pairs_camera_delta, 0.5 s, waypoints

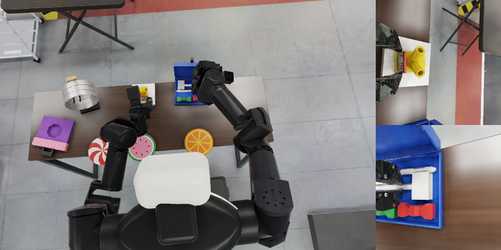R 24 -167 1342, -24 22 95, -1 97 -23, 10. L -210 -121 1293, -9 -46 89, 99 -13 4, 39. Camera 1269, -1 -30 -95

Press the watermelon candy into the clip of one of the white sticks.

R: position x=+2 y=-2 z=-18 rotation rx=-0.4 ry=+0.4 rz=-1.4 grip=-10 | L: position x=+0 y=+0 z=+0 rotation rx=-0.1 ry=-0.1 rz=+0.1 grip=+15
